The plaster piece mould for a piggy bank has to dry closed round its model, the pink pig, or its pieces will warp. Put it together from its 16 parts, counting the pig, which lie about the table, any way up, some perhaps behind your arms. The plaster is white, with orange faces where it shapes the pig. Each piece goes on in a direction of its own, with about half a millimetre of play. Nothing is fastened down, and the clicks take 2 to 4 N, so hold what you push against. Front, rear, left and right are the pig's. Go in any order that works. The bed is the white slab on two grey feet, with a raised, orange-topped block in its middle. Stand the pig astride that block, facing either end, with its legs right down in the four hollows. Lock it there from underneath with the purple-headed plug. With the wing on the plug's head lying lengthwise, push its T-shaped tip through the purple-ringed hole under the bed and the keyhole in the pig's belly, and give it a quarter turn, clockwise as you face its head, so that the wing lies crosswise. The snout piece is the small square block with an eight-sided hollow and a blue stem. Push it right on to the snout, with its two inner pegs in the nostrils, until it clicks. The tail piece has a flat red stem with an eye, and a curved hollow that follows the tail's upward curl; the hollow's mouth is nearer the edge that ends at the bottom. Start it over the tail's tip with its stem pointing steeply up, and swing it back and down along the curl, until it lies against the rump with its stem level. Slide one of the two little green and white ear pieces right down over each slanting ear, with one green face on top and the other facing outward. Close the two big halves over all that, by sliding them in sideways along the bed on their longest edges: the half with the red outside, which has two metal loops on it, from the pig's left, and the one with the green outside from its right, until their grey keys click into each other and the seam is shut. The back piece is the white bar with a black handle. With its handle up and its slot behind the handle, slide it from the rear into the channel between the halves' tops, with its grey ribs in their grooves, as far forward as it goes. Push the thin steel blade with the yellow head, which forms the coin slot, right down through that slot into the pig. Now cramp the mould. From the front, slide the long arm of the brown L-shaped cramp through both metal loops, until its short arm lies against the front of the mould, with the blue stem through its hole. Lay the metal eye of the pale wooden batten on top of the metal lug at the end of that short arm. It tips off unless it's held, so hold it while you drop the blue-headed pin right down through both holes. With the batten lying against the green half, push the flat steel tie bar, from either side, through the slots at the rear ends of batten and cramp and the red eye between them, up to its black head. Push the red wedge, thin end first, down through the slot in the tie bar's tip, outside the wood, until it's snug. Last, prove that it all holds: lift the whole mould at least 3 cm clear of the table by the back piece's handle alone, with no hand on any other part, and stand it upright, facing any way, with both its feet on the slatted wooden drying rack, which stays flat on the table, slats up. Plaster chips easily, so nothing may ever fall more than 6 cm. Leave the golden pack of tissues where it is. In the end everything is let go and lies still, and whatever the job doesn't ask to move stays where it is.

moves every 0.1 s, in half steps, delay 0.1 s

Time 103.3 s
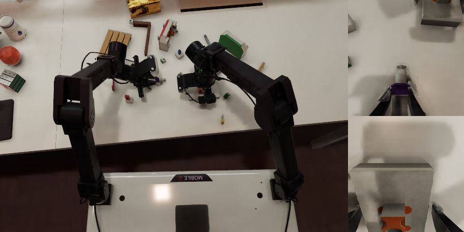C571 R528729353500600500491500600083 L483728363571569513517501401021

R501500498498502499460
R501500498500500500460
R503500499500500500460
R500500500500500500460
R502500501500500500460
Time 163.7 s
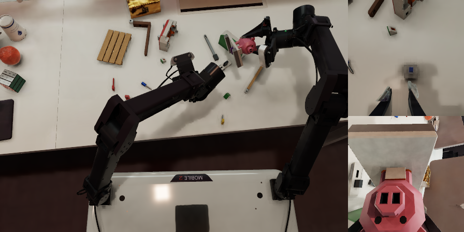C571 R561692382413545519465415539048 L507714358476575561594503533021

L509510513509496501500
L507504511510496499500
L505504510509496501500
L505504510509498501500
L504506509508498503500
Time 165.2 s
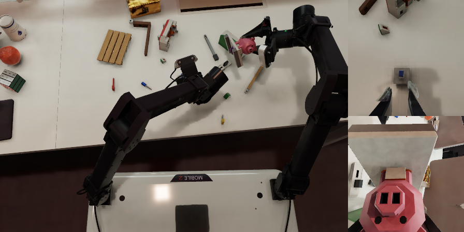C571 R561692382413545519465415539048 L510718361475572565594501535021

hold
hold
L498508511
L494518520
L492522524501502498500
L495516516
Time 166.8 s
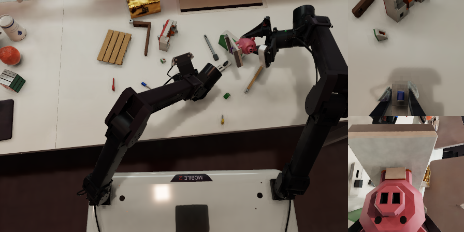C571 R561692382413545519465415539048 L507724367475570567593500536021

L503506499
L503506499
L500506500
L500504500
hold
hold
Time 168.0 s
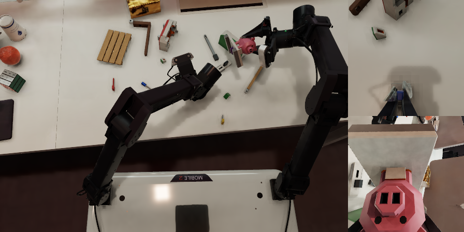C571 R561692382413545519465415539048 L508725367476571566594500535007

L500500500500500500493
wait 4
L502482501499502502493
L502464501
L514442492501514503493
L526424485502526504493
L527436486503526502493
L527452479504530505493
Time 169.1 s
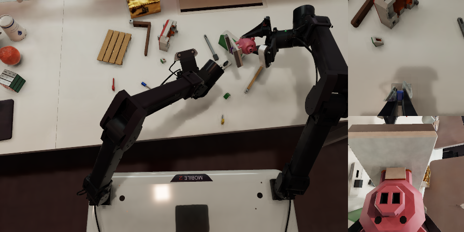C571 R561692382413545519465415539048 L511713365483570569597501524007

L529460473505536508493
R505506496489504498490 L538450469509540508493
R510512492476508497490 L540444471513542506493
R515518491465512495490 L533448469512542507493
R519524493461514494490 L532448468512542507493
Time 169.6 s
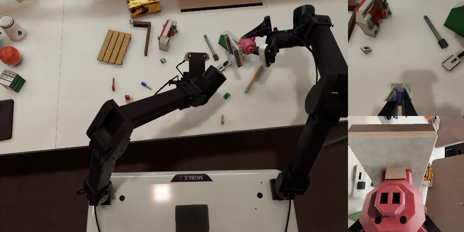C571 R562693381414547517466420549048 L518705358499567575600508494007

R517526492459514491490 L533448466515540507493
R514526490459514491490 L531448465516540508493
R491530480461508487490 L528450463518540509493
R468532475462502486490 L524450461519538507493
R444534469467494484490 L522454464519534507493
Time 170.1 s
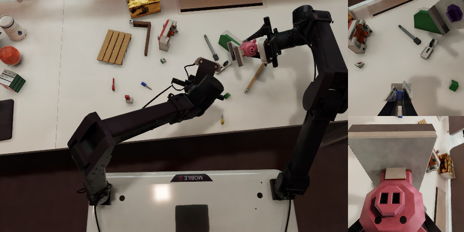C571 R560699378419558506464442573048 L524695348520558579591519463007

R434532466475490484490 L519458469517530506493
R443528471481490486490 L516464475516524505493
R445524471485488486490 L516462475517524503493
R443524467486486484490 L517458473520526503493
R444524465488486485490 L516456475521526501493
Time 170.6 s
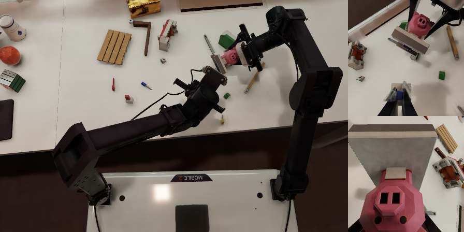C571 R546704372424565492452453574048 L526689342532551580582528449007

R443524460490484486490 L511478483516520501493
R447524457491484487490 L504500490512516503493
R449522457491484487490 L501510494510514504493
R449520449492482490490 L502500497507510500493
R456518446491480492490 L504488500505504496493
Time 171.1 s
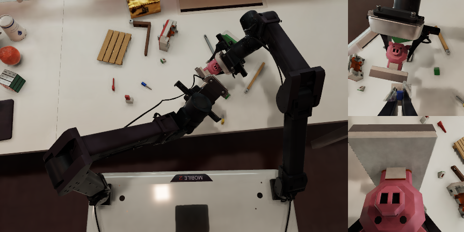C571 R532707363431569479439460569048 L527690338540547579573536442007

R464514449493480493490 L503484502503502495493
R477512462496486495490 L503486502
R488508467498488496490 L503486502
R494504468498488499490 L503488502
R494498468500488500490 L503490502
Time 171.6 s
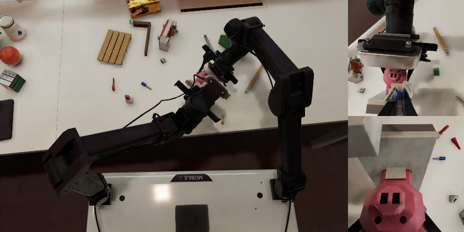C571 R525710354435569468431463562048 L527689339541546579573536442007

R494496468499490502490 L503494499
R495494474499492502490 L500496500
R496492476499492502490
R495492478498494503490
R494492475496494502490
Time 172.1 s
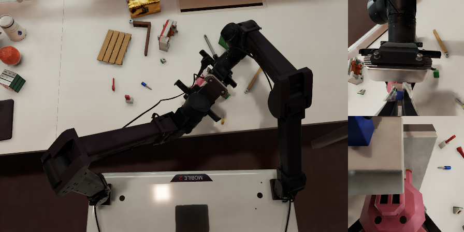C571 R524710350436568465428463559048 L527688339541545579573535442007

R493492477496494502490
R496492481498494503490
R497492486
R499492490
R501492491
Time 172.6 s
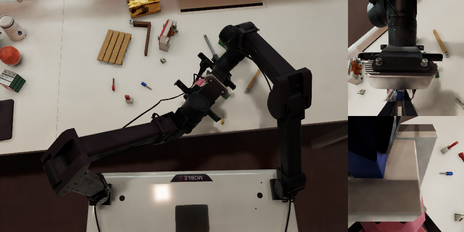C571 R523710348436567463427462557048 L527688339541545579573535442007

R501492491
R501492491
R500494493
R500496496
hold
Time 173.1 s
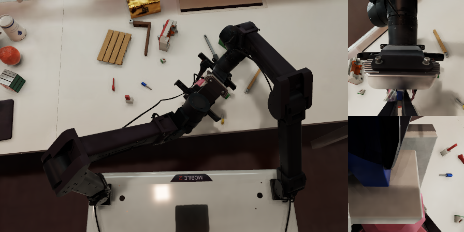C571 R523709347436567462427462557048 L527688339541545579573535442007

hold
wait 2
L503504502502498501493
L507508504501496503493
L506514509501494506493
L506510506500494504493
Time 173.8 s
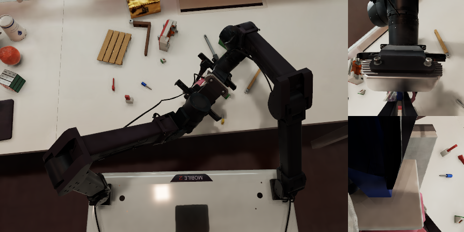C571 R523709347436567462427462557048 L528689340540545580574536443007

L502506504
hold
hold
hold
hold
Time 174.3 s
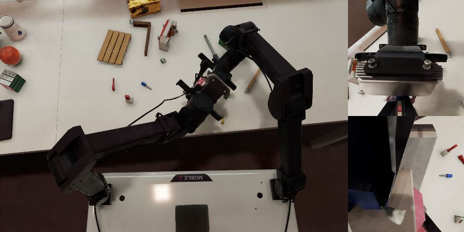C571 R523709347436567462427462557048 L528690340538545581574537444007

hold
hold
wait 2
L498498496500502500493
L493494493499504497493
L494496494
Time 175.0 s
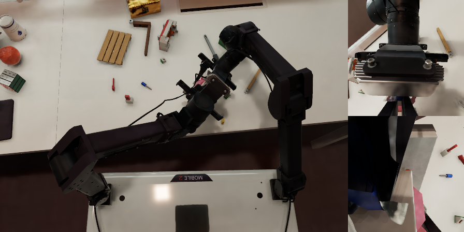C571 R523709347436567462427462557048 L528690340538546580574537444007

L498496496
hold
hold
L497500501
L499500502498500499493
L501500503
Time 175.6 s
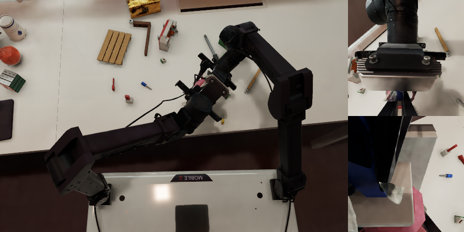C571 R523709347436567462427462557048 L527690339539546580574536443007

L500502504
L500506504
L500508504
L501508503
L502508501
